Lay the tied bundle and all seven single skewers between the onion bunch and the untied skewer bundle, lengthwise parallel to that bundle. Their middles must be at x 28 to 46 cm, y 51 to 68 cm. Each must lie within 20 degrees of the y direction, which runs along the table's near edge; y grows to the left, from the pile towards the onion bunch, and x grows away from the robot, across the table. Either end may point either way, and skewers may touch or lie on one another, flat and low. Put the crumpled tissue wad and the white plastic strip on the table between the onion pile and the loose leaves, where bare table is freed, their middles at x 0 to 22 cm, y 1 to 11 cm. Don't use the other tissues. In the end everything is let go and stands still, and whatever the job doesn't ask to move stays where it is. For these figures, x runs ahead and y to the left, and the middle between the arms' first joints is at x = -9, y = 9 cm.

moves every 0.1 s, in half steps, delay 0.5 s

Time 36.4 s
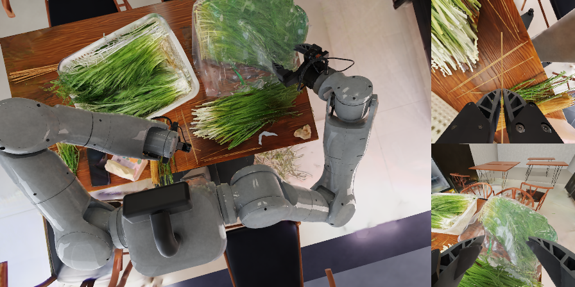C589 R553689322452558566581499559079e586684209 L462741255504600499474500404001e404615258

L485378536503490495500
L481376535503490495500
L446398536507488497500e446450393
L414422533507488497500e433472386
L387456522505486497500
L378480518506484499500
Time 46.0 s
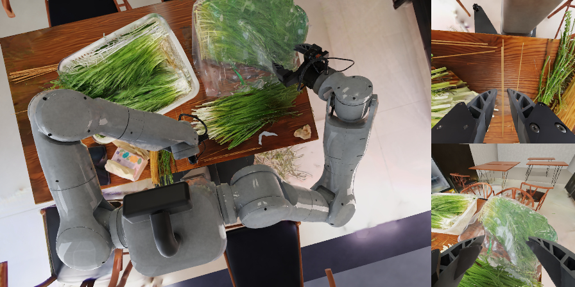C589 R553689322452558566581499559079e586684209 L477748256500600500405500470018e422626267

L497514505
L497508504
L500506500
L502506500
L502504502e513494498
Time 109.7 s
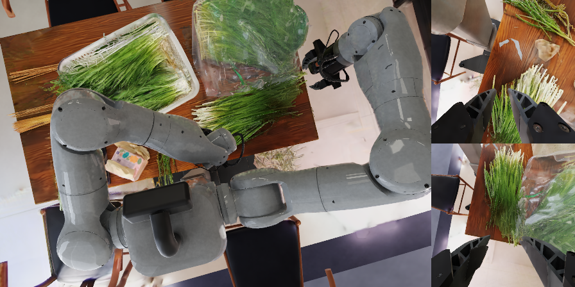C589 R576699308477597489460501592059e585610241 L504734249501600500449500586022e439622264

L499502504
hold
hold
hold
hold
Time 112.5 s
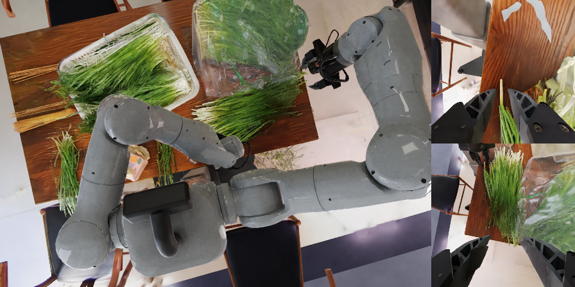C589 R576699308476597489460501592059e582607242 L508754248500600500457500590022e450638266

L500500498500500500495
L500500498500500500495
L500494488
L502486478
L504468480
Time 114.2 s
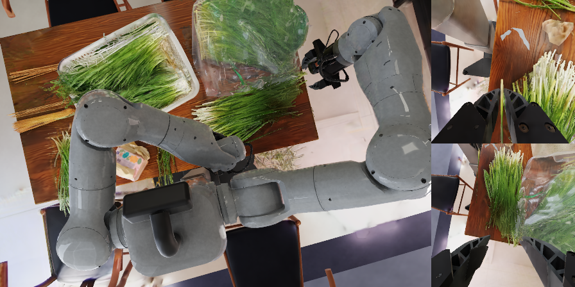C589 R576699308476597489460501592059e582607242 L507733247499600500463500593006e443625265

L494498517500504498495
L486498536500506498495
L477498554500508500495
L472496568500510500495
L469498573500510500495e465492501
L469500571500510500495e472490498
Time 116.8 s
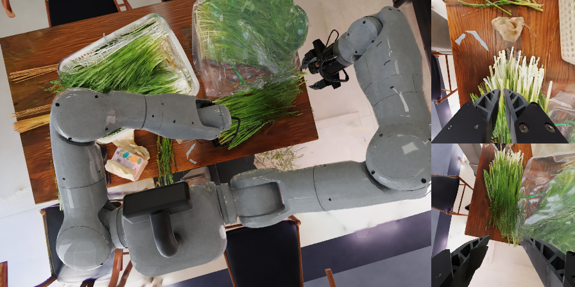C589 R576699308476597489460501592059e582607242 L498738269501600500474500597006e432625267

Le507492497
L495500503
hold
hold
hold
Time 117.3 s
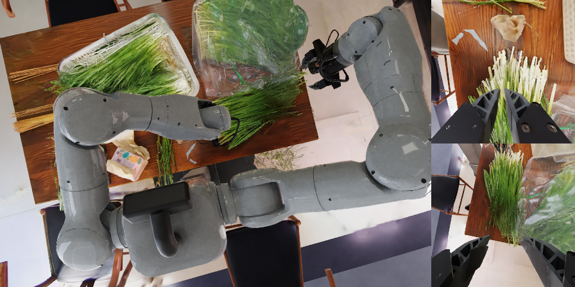C589 R576699308476597489460501592059e582607242 L498739269501600500474500597013e435623266

hold
hold
hold
hold
L500476500
L500450500
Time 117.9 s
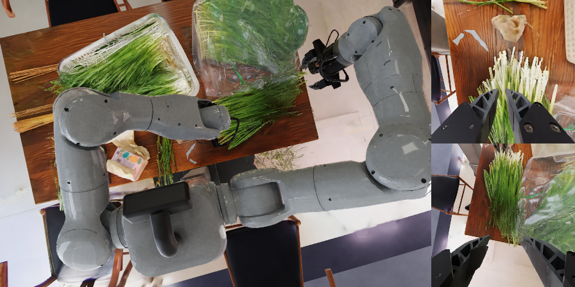C589 R576699308476597489460501592059e582607242 L497739269500600500474500597012e436622265

L496420501502492500500
L487402502502484500500e485416456
L463400509502466500500e476398438
L443406511502448500500
L446430513506456501500
L461452510504468503500
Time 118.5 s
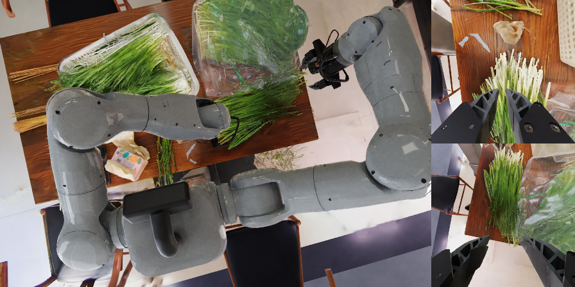C589 R576699308476597489460501592059e582607242 L496727269500600499470501595012e432613260

L478476506502484502500
L493492507
hold
hold
hold
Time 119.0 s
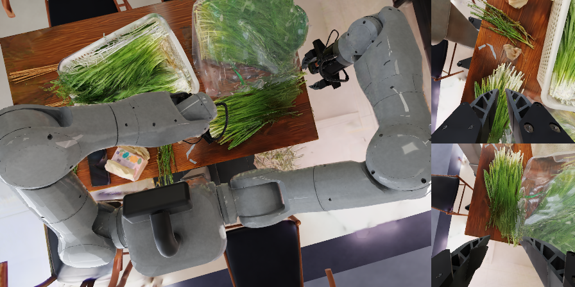C589 R576699308476597489460501592059e582607242 L486710269500600499440501580012e427597250

hold
hold
hold
hold
hold
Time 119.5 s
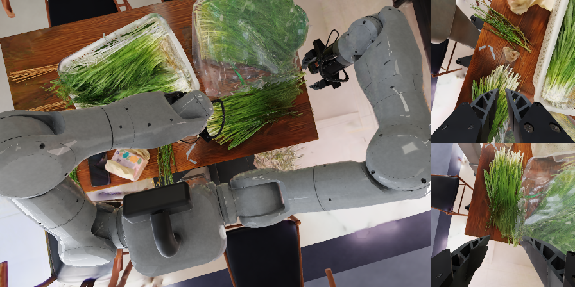C589 R576699308476597489460501592059e582607242 L485709270500600500438500579012e427594247

hold
hold
hold
hold
hold
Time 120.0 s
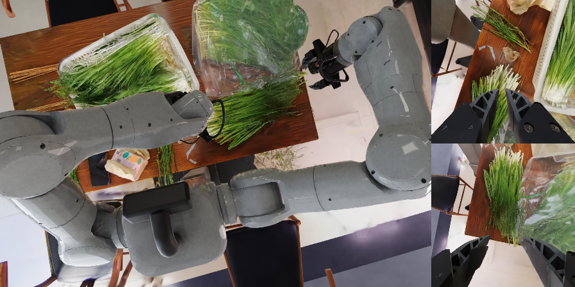C589 R576699308476597489460501592059e582607242 L485709270500600500438500579012e427594247

done
